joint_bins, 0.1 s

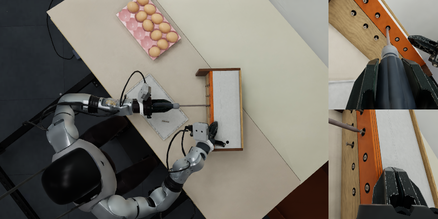R joints -46 -29 15 4 -12 36 34, 433 -114 130, 80 34 -49, 59 -56 58, 0. L joints -18 39 -36 -13 -83 -8 6, 333 35 100, 84 -54 -2, -34 -55 77, 26. Camera 288 -3 1221, 2 3 -100, 83 -56 0

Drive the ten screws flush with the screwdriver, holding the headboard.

129 128 128 126 128 129 128 0 124 132 122 130 156 126 134 0
